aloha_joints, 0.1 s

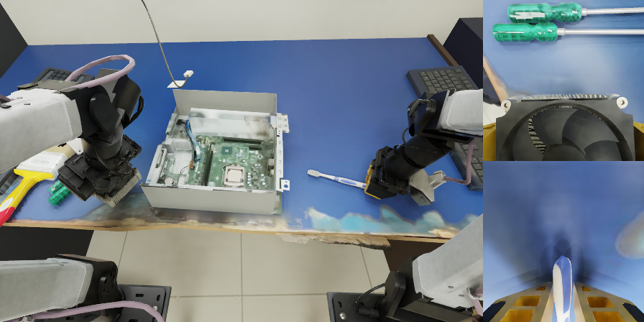R joints -15 94 49 -44 -15 94, 263 -271 13, 8 25 -97, -95 31 0, 12. L joints -7 71 46 -55 -27 -65, 229 298 97, 21 43 -88, 87 -49 -3, 82. Camera -84 1 551, 61 3 -79, 4 -100 -1
[-0.123, 1.242, 0.805, -0.960, -0.467, -1.131, 0.87, -0.255, 1.645, 0.857, -0.769, -0.257, 1.643, 0.13]

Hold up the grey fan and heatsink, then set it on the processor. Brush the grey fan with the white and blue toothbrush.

[-0.123, 1.242, 0.805, -0.960, -0.467, -1.131, 0.44, -0.255, 1.645, 0.857, -0.768, -0.257, 1.643, 0.00]
